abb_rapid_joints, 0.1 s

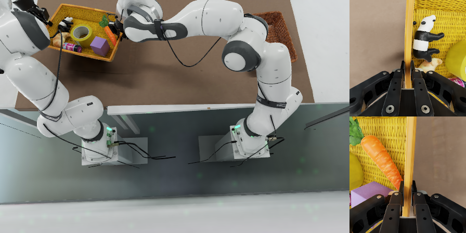R joints 38 34 21 -80 -6 133 71, 429 261 154, 9 38 -92, -20 -90 -39, 13. L joints 18 13 4 -101 -16 102 48, 531 634 147, -8 -30 -95, -24 -92 31, 13. Camera -257 15 1025, 29 -2 -96, -3 -100 1
T_ROB_R: MoveAbsJ [38.4,33.6,21.3,-80.0,-5.7,132.9,71.1], vmax, fine, tool0;
T_ROB_R: g_MoveTo 13.1;
T_ROB_L: MoveAbsJ [17.7,13.2,4.4,-100.8,-16.0,101.8,47.6], vmax, fine, tool0;
T_ROB_L: g_MoveTo 12.9;

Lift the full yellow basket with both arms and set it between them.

T_ROB_R: MoveAbsJ [38.5,33.8,21.1,-80.1,-5.9,132.9,71.1], vmax, fine, tool0;
T_ROB_R: g_MoveTo 0.1;
T_ROB_L: MoveAbsJ [17.4,12.3,4.3,-101.7,-15.4,101.9,46.9], vmax, fine, tool0;
T_ROB_L: g_MoveTo 0.2;
